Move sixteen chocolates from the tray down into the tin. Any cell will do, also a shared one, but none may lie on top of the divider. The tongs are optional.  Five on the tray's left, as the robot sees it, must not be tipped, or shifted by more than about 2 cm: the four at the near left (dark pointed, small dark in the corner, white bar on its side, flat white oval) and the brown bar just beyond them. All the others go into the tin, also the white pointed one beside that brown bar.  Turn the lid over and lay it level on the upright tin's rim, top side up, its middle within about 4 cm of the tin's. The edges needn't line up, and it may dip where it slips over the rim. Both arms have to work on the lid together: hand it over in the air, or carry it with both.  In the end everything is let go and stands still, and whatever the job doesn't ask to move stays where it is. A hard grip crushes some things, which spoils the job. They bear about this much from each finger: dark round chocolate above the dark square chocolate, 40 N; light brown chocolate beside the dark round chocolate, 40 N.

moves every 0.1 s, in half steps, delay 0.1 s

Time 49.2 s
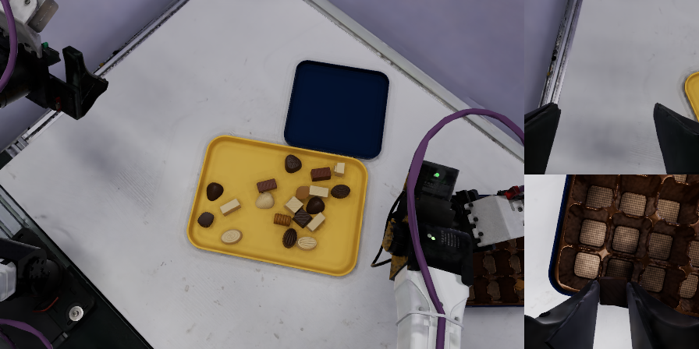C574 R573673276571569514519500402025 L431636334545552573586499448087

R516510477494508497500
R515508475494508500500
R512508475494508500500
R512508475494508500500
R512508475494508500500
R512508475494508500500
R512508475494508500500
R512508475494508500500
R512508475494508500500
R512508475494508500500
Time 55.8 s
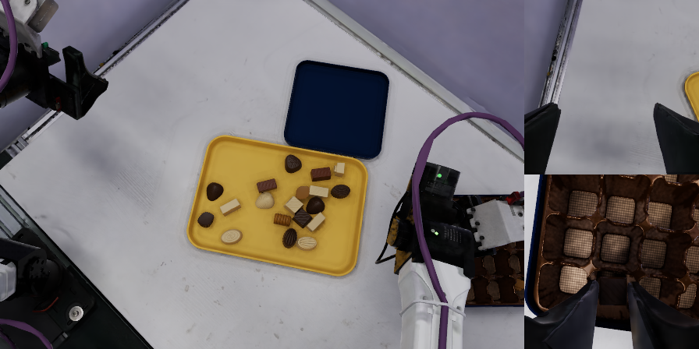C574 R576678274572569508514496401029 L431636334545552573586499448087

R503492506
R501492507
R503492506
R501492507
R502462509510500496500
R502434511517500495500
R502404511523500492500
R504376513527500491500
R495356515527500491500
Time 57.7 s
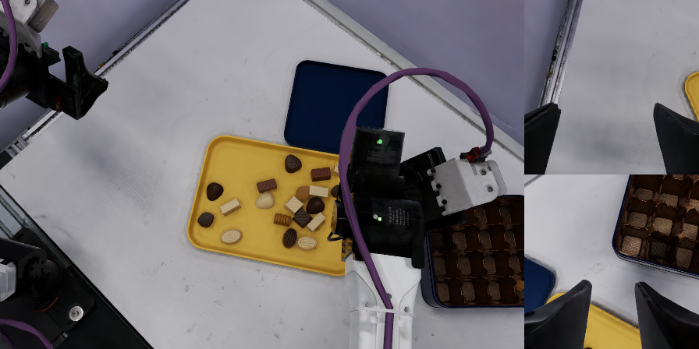C574 R557657287576561524526505404040 L431636334545552573586499448087

R426530538492480491500
R428536540495480491500
R429540541496480490500
R436534540499482490500
R443532536500484492500
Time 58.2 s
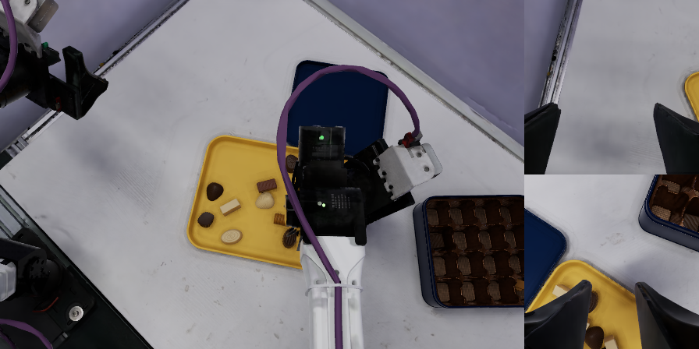C574 R544666293574561530537500407040 L431636334545552573586499448087

R462526524499488493500
R472530517497492494500
R478528512496494496500
R481522509497496497500
R478524509496496498495
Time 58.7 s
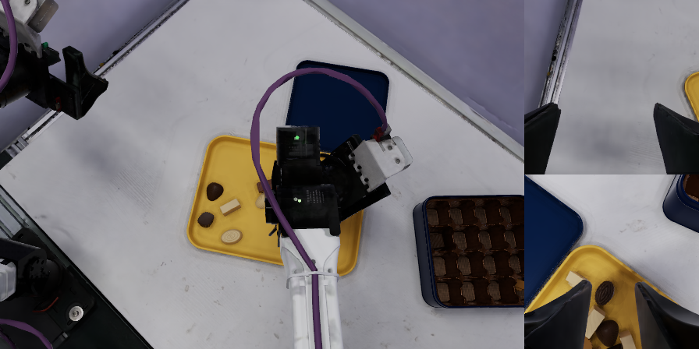C574 R538672296573560533542499409040 L431636334545552573586499448087

R480518511499496501495
R480508511
R480504511
R480504511501496504500
R480504511501496504500
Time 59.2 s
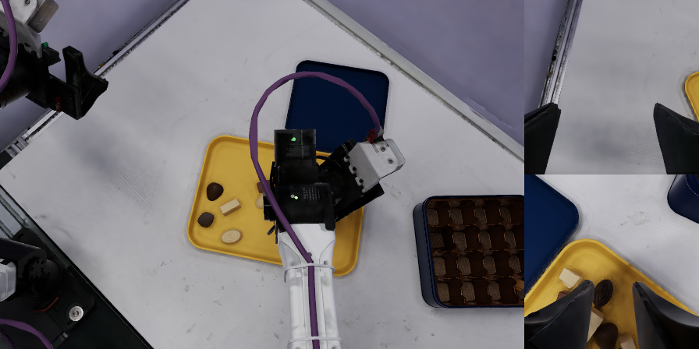C574 R538677296573561531542496409036 L431636334545552573586499448087

R480508511503496506500
R480510508501496507500
R481508506501496507500
R481512506501496504500
R481510506
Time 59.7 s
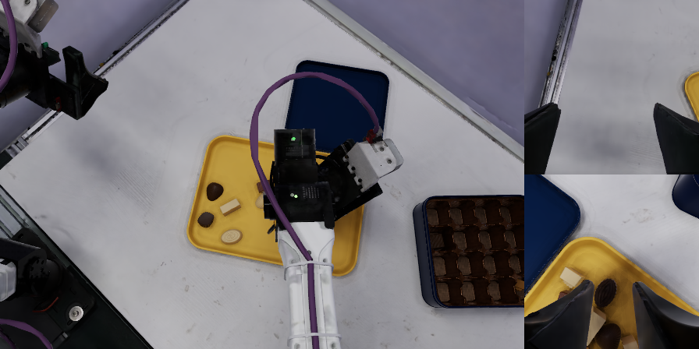C574 R537678297572562531542496409036 L431636334545552573586499448087

R484508506
R484508506
R484508506
R483506505
R483506505
R484506506
R484506506
R483506505
R484506506
R483506505
R483506505
R483506505
R483506505
R483506505
R483506505
R484506504
R486506502
R490504501
R496502501
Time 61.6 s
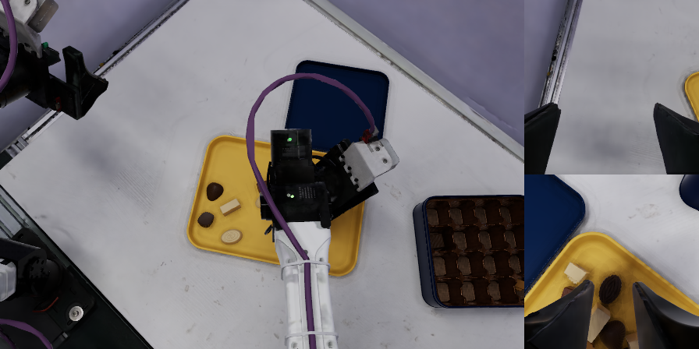C574 R536679297571562532543497410035 L431636334545552573586499448087

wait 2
R496506501
R496510501
R493514501
R493518501
R492522500
R494524500
R496522498
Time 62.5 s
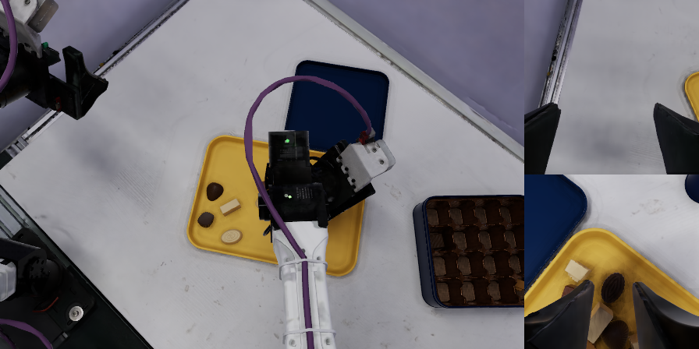C574 R535681298571563533544497410035 L431636334545552573586499448087

R497520500
R497518500
R499516501
R499516501
R499516501
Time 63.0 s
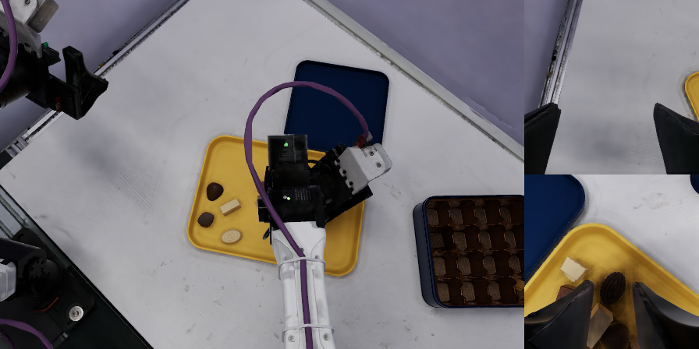C574 R535684298571563533544497410035 L431636334545552573586499448087

R499514499
R499512499
R499508499
hold
hold
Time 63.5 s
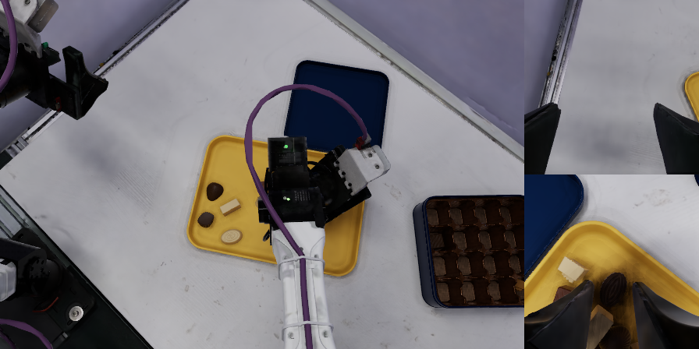C574 R535686298571563533544497410035 L431636334545552573586499448087

hold
R499504499
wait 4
R499502499499500501480
R499500499499500501480
R499500499499500501486
R499500499499500501492
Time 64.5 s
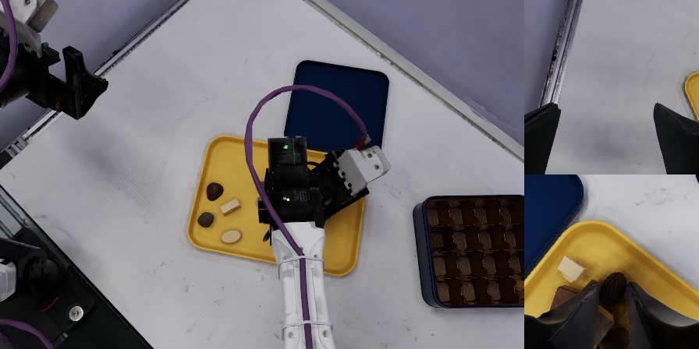C574 R535687298571563533544498410024 L431636334545552573586499448087

R499500499499500501492
R499500499499500501492
R499470499501500499490
R499442499502500496490
R499414499503498492490
R499386501508498488490
R510372496508496488490
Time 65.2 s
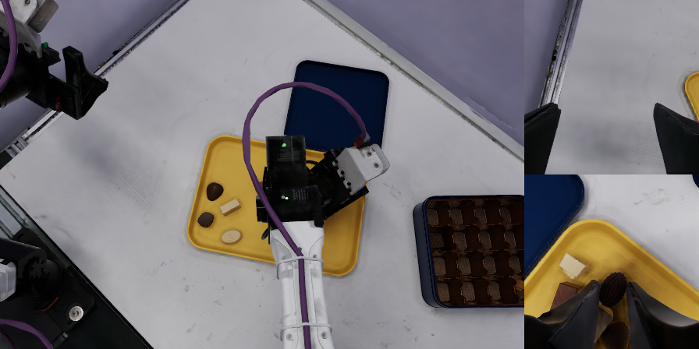C574 R534685297571563532544497410024 L431636334545552573586499448087

R525356488509494489490
R547346481509492495490
R545360483510494496490
R558376474504494502490
R571406462500492503490
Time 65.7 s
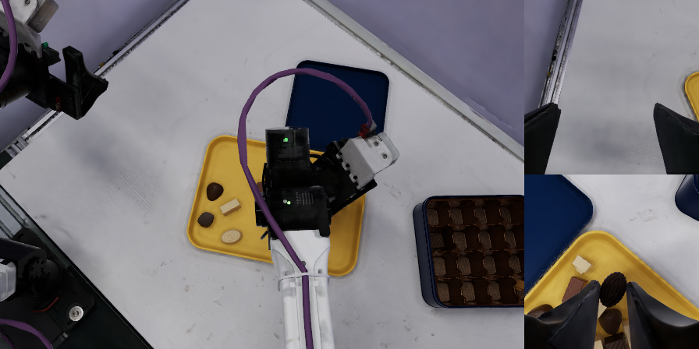C574 R535670297570561537548498412024 L431636334545552573586499448087

R580426451496488504490
R584428444497484503490
R585412457508482500490
R582410465514480498490
R580416469516478496490
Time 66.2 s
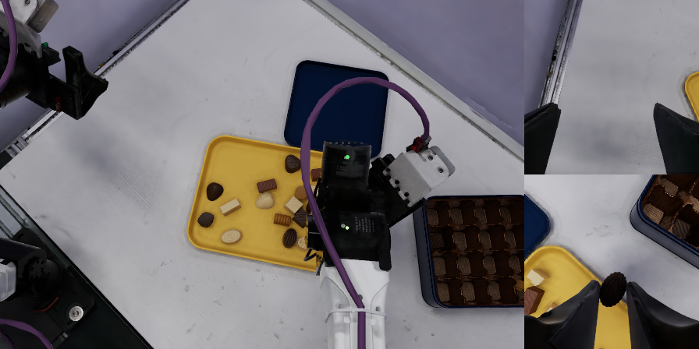C574 R549666286565567534552493415024 L431636334545552573586499448087

R580430472516478496490
R583440472516478496490
R583448469516478494490
R583448469516478494490
R582448471517478492490
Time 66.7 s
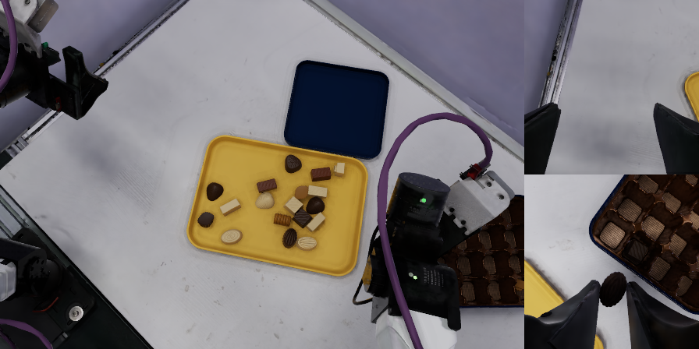C574 R563664276560569540559494420024 L431636334545552573586499448087

R583446475519478491490
R582450474519478491490
R582454474519478491490
R570466479519480491490
R560478485517482489490
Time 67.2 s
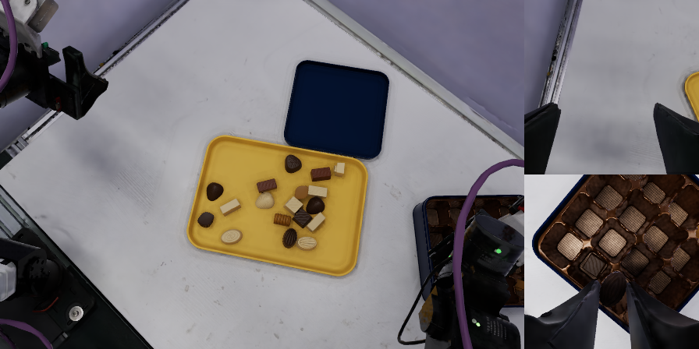C574 R578667267555570545566496425024 L431636334545552573586499448087

R540470499517484489490
R527472508518486487490
R525472512518488487490
R524472511518492487490
R524476508516494488490
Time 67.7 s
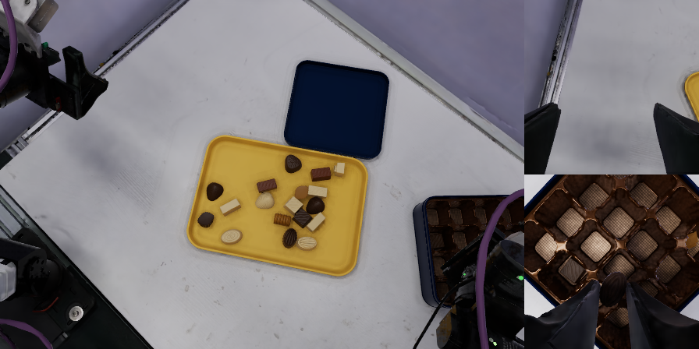C574 R582673264552570549570498429024 L431636334545552573586499448087

R527476508516498488490
R524476508515498489490
R521478508513498491490
R521482508510498490490
R521484505510498490490
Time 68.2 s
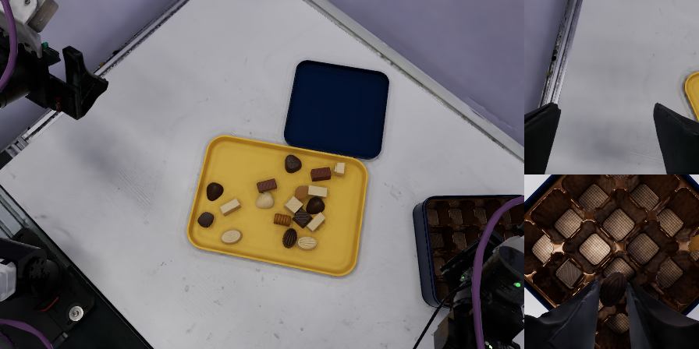C574 R583674264552568551571499429024 L431636334545552573586499448087

R521488505509498492490
R520494504509498492490
R520494504509498492490
R520498504507498493490
R520494504507498493490
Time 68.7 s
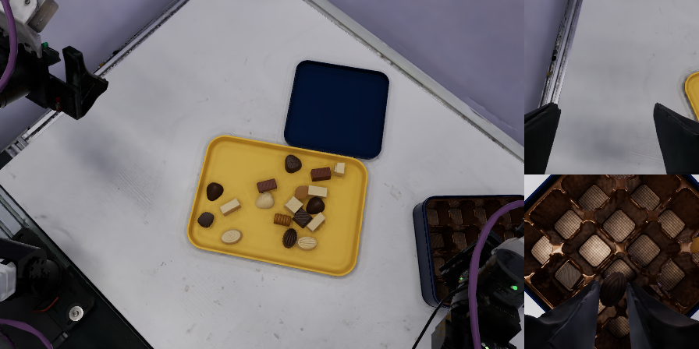C574 R583675264552567552571499430024 L431636334545552573586499448087

R521488505507498493490
R520484504506498492490
R518484505506498492490
R518484505506500492490
R518484505507500493490
R518484505507500493490
R518482505507500493490
R520482504507500493490
R518482505507500493490
R518482505507500493490
R518482505507500493490
R518482505507500493490
R518482505507500493490
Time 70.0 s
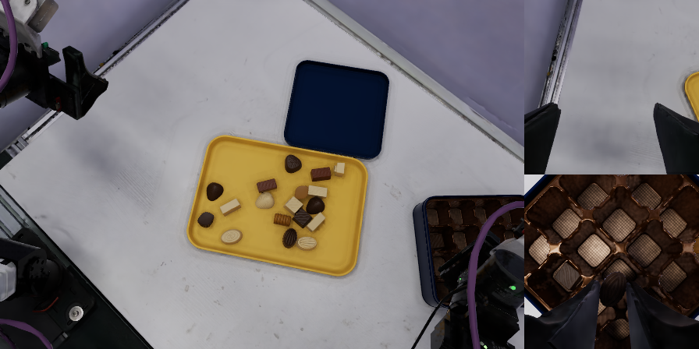C574 R584676265552567553571499430024 L431636334545552573586499448087

R517484503506500492490
R513488502505498493490
R506492500
R503492500
R501492499
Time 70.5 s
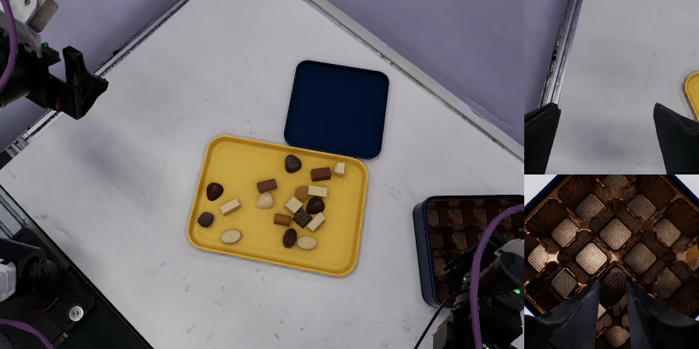C574 R586675265554564554571499430024 L431636334545552573586499448087

R501492499
R501492499
R501492499
R501492499
R501494499
R500494500
R500494500
R500492500
R496496496
R493502493
R493500493
R496496496
R499490501
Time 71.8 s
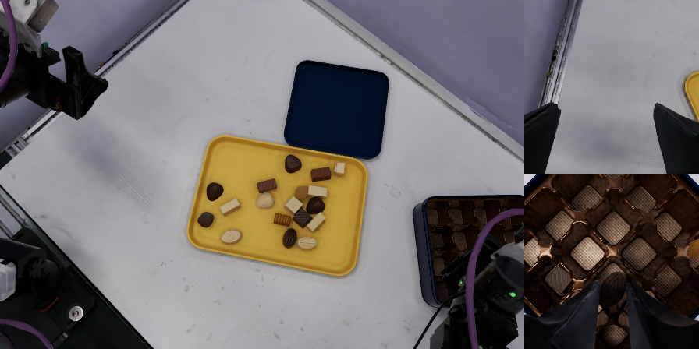C574 R585678264554565553571498430024 L431636334545552573586499448087

R500492503
R500494503
R500494503
R499496501
R499496501
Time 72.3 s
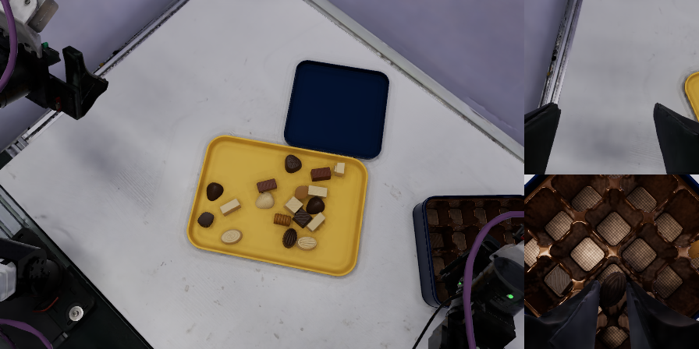C574 R585678264554564554571499430024 L431636334545552573586499448087

R499494501
R499494501
R499494501
R499494501
R499494501
R499494501
R499494501
R499494501
R499494501
R499494501
R499496501
R499496501
R499496501
R499496501
R499494501
R499494501
R499496501
R499494501
R499496501
R499494501
R499494501
R499496501
R499496501
R499496501
R499494501500500500514
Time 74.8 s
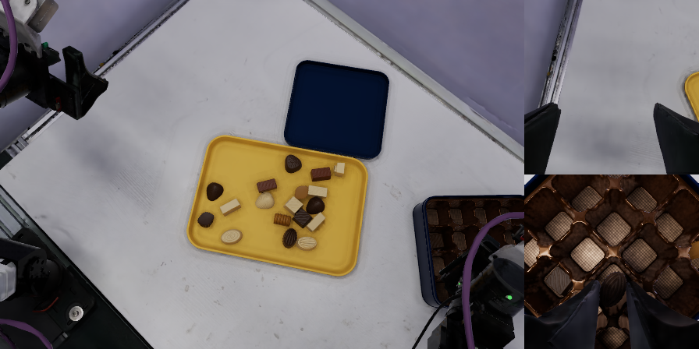C574 R585678264554564555572499430024 L431636334545552573586499448087

R499496501501500501506
R499496501
R499496501
R500496500
R500496500
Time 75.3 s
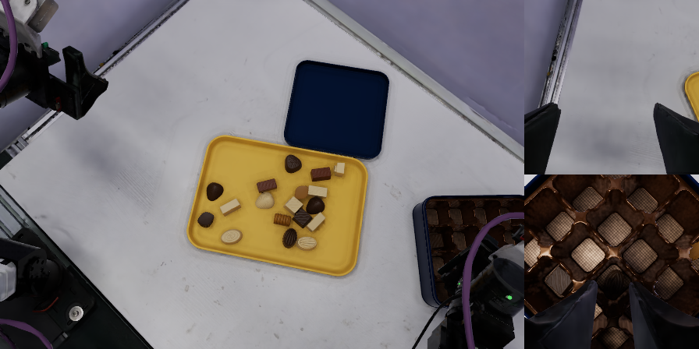C574 R585678264554564555572499430029 L431636334545552573586499448087

R500496500
R501466501506502497500
R501436504513502493500
R503406506517502489500
R503384506522502488500
R494382508517502489500
R487392512510502493500
R466418528503500500500
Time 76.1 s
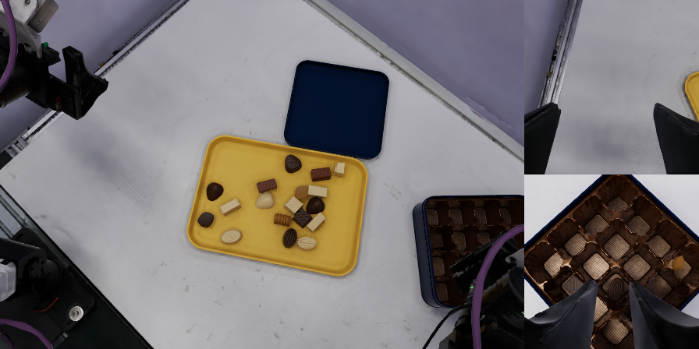C574 R585664265557555561572502431029 L431636334545552573586499448087

R449432545499498501500
R430456554496494504510
R424478556491494505510
R429498552488494508508
R434514553484496509500
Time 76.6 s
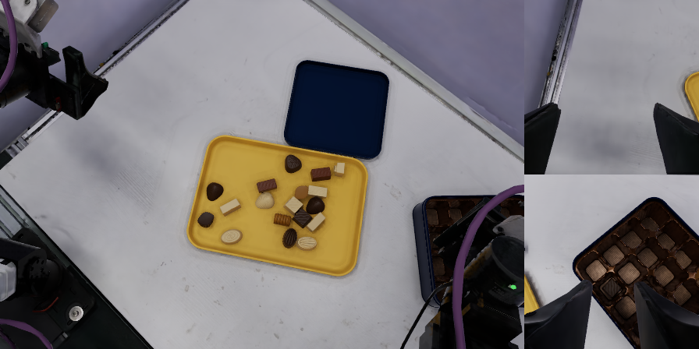C574 R575651275553553566577503436039 L431636334545552573586499448087

R434528553481494509500
R431530552481492509500
R429532552481492509500
R430532551481490509500
R433538551483490508500
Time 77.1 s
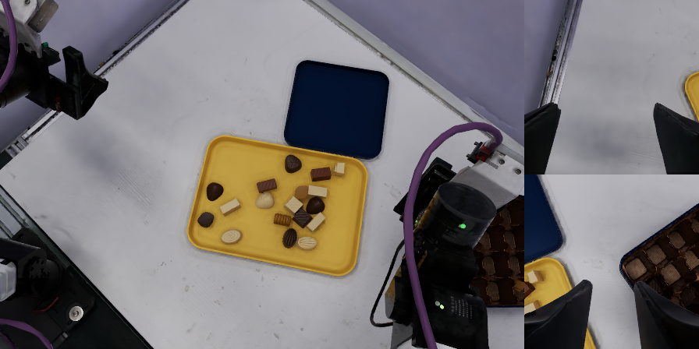C574 R561652287545559567582502443039 L431636334545552573586499448087

R433546548481490506500
R432554547481490506500
R430558548481490506500
R430560548481490506500
R432562547483490508500
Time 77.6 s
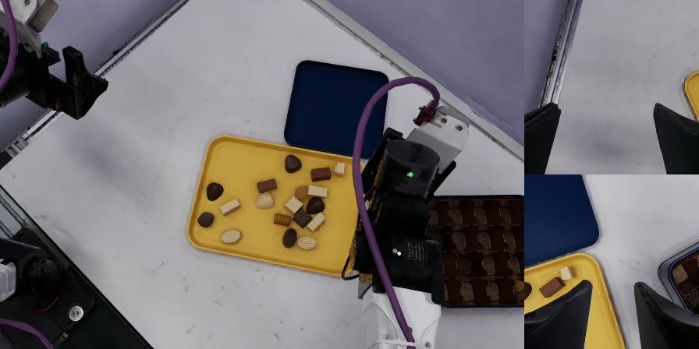C574 R549658299537564567587500451039 L431636334545552573586499448087

R436564543484490506500
R439564537486492505500
R455550522488494505500
R464548517490496504500
R471544513491498505500
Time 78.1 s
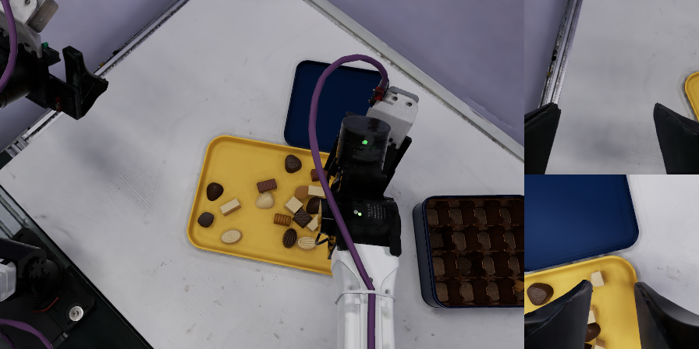C574 R539668307531569565591499458039 L431636334545552573586499448087

R478534512493500504500
R477540510493500504495
R477542505493502504495
R479538503494502503500
R483536505
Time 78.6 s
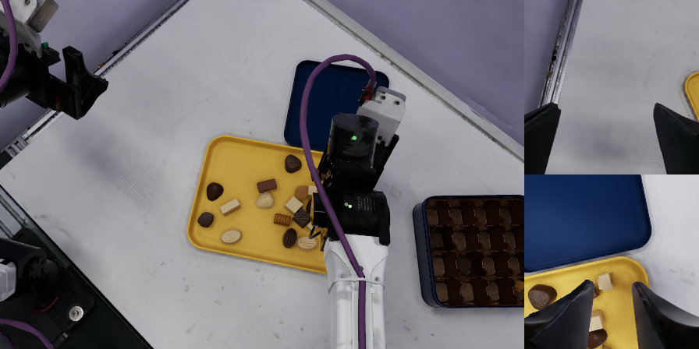C574 R537672309530570564591499459035 L431636334545552573586499448087

R486534505
R488534505
R490538504
R491542502
R490544501
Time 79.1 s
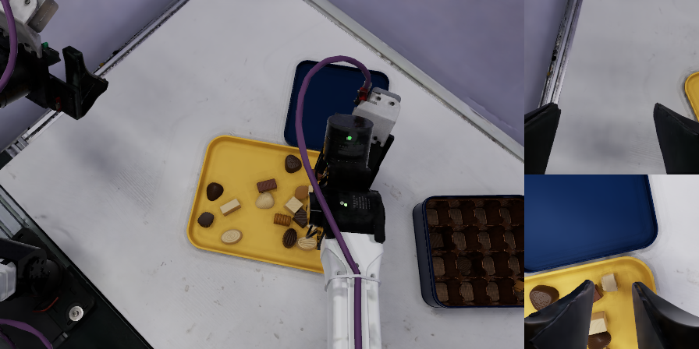C574 R536674309530570565591499459034 L431636334545552573586499448087

R492546500
R492542500
R492538500
R490536498
R490534498
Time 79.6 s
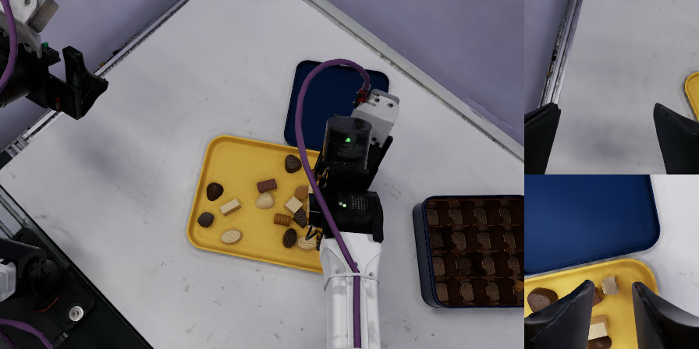C574 R536675310530570565591499459034 L431636334545552573586499448087

R490534498496502501500
R492536497496502501500
R490536495494502503500
R492530497494502503500
R492524500
R492524500
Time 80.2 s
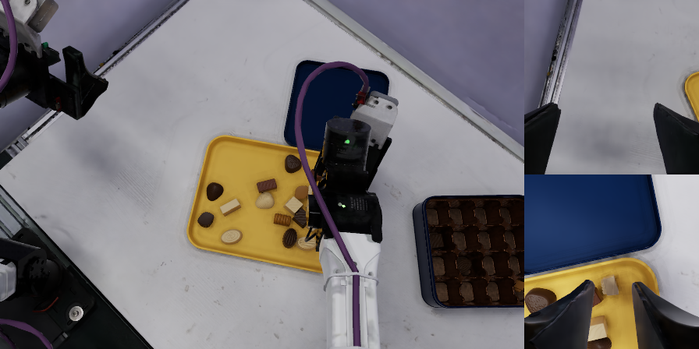C574 R536676309530570565591499459034 L431636334545552573586499448087

R492524500
R492524500
R492524500
R492524500
R492524500
R492522500
R492512500
R496498501
R499490501
